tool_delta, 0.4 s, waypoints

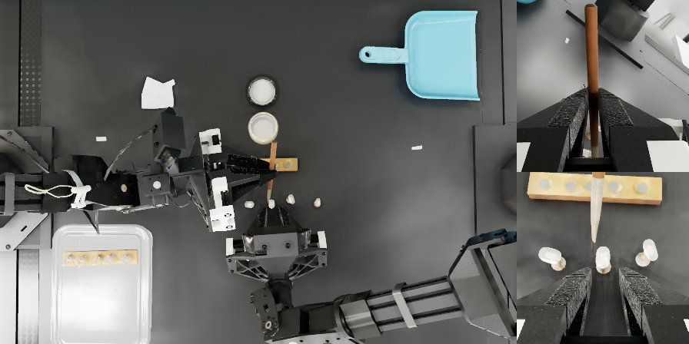R 15 761 -44, -5 68 73, 100 -1 8, 22. L 6 665 23, 98 11 15, 18 -57 -80, 4. Camera 778, -1 100 3, 100 1 0

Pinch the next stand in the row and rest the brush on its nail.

R506500512500500502501 L497497501501500500496
